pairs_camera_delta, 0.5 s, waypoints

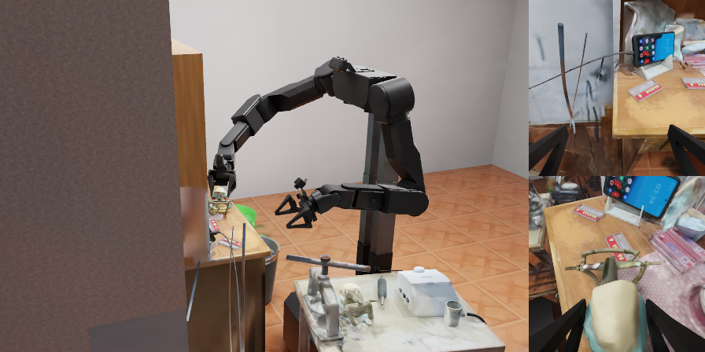R -166 67 1981, -7 79 -61, -100 -3 8, 59. L 63 136 1700, -89 43 -17, -33 -34 88, 99. Camera 815, 0 -94 -34

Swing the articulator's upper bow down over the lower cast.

R: position x=-1 y=+8 z=+9 rotation rx=+0.8 ry=+0.6 rz=-0.2 grip=-2 | L: position x=+0 y=+0 z=+0 rotation rx=+0.0 ry=+0.0 rz=-0.1
